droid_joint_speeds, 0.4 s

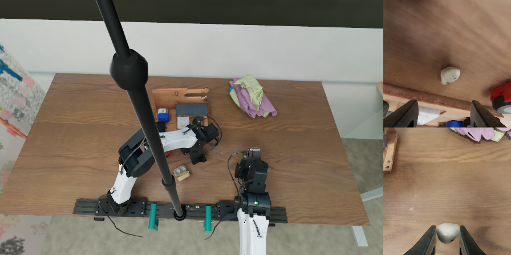R joints -4 8 18 -43 -2 -1, 191 -261 149, 83 -5 -55, -6 -100 0, 18. L joints -53 118 80 -48 -28 96, 301 -10 50, 41 24 -88, -53 85 -1, 44. Camera -152 -36 1001, 49 0 -87, 3 -100 1

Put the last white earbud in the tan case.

[0.00, 0.00, 0.00, 0.00, 0.00, 0.00, 0.84, 0.03, 0.06, -0.07, 0.15, 0.00, 0.03, 0.52]
